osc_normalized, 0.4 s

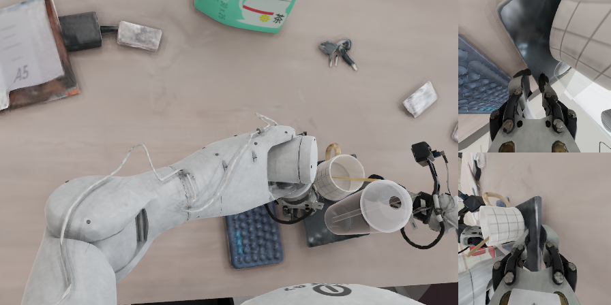R 309 -342 64, 51 56 -66, 1 -77 -64, 19. L 258 -191 52, -24 -49 -84, -17 -83 54, 14. Camera 162 200 873, 25 -27 -93, -7 -96 26

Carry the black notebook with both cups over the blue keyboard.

[-0.001, -0.036, -0.096, 0.002, -0.002, -0.003, 0.74, -0.002, -0.045, -0.091, -0.002, -0.001, 0.011, 0.84]
